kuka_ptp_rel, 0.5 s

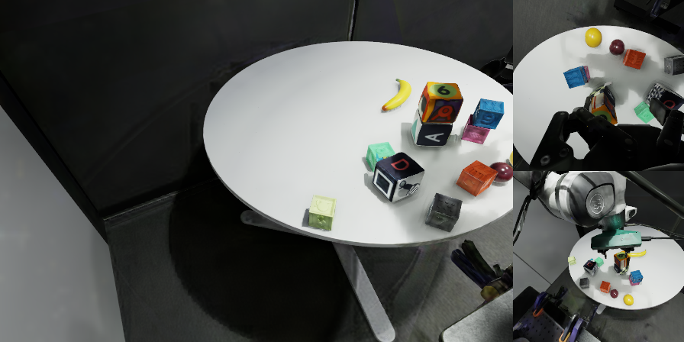R joints -11 10 -8 -137 -2 150 -37, 493 -170 275, 5 -6 -100, -35 93 -8, 88. Camera 142 544 655, 66 -24 -71, -43 -90 -9

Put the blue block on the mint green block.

PTP_REL {A1 -5.59, A2 11.75, A3 2.24, A4 9.32, A5 2.66, A6 0.56, A7 -11.67}
